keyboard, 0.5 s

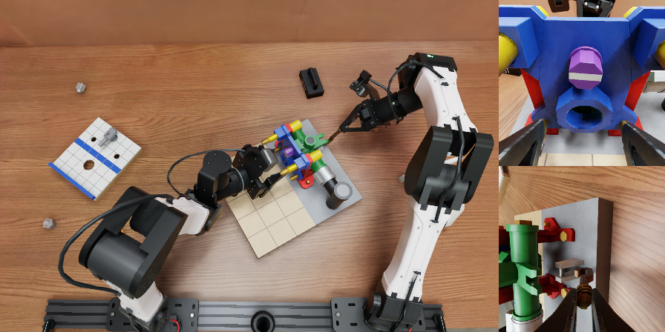R 237 789 403, -72 69 -9, 62 70 36, 14. L 63 785 306, 84 28 47, 49 1 -87, 60. Camera 888, 0 93 36, 100 0 0

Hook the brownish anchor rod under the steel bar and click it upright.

R> a4 f1 s3 k1 x14
